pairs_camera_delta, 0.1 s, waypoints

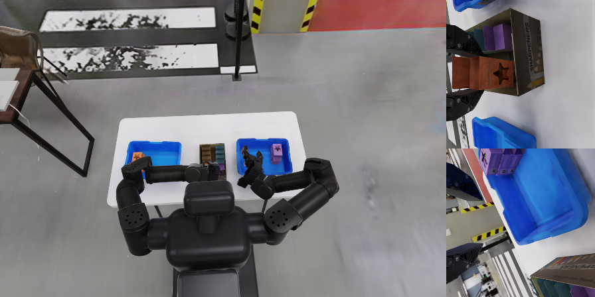R 160 8 1371, 6 -48 87, -90 -40 -16, 69. L -82 96 1352, -16 -8 98, -99 -3 -16, 50. Camera 1397, 1 -47 -89

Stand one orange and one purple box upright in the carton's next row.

R: position x=+0 y=+1 z=+0 rotation rx=+0.0 ry=+0.0 rz=+0.1 grip=+1 | L: position x=-2 y=+8 z=+20 rotation rx=-0.7 ry=-0.8 rz=-0.4 grip=-5
